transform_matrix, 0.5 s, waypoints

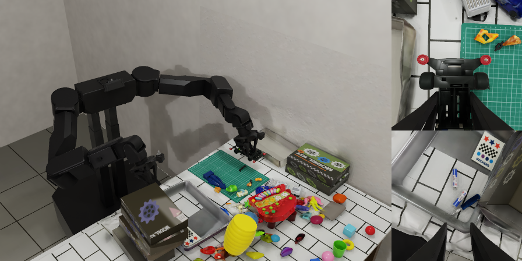R 652 -64 123, 48 18 -86, 55 -83 13, 30. L 675 426 76, 40 8 -91, 20 -98 0, 40. Base. Camera 1784 -620 1225, -68 46 -56, 56 83 0
right matrix: 0.683 0.548 0.482 0.652 0.534 -0.826 0.182 -0.064 0.498 0.133 -0.857 0.123; gripper: 0.030
left matrix: 0.896 0.199 0.398 0.675 0.182 -0.980 0.079 0.426 0.405 0.002 -0.914 0.076; gripper: 0.040
base: 0.000 0.000 0.000

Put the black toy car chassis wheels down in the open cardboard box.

right matrix: 0.716 0.557 0.422 0.691 0.587 -0.806 0.067 -0.028 0.378 0.199 -0.904 0.115; gripper: 0.031
left matrix: 0.901 0.160 0.403 0.668 0.145 -0.987 0.068 0.473 0.409 -0.003 -0.913 0.077; gripper: 0.034
base: 0.000 0.000 0.003
